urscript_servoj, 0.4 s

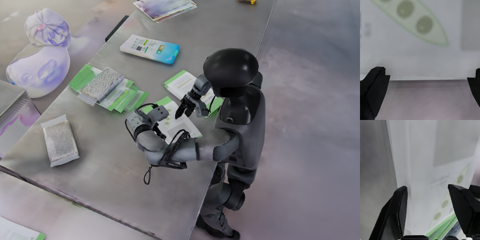R joints -46 -68 52 -45 -29 12 51, 218 -44 69, 31 51 -80, 41 69 60, 47. L joints -96 51 -93 15 -35 1 -69, 272 51 55, -26 -41 -88, -85 52 1, 81. Camera -53 554 950, 25 -53 -81, -91 -42 0
servoj([-0.8087, -1.1782, 0.9044, -0.7771, -0.5143, 0.2011, 0.8826]) # right
rq_move(109) # right
servoj([-1.6720, 0.8823, -1.6272, 0.2704, -0.6180, 0.0151, -1.2020]) # left
rq_move(2) # left

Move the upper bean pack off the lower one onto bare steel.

servoj([-0.8037, -1.1619, 0.8852, -0.7821, -0.5236, 0.1937, 0.8381]) # right
rq_move(113) # right
servoj([-1.6618, 0.8552, -1.6138, 0.2589, -0.6365, -0.0050, -1.2054]) # left
rq_move(1) # left
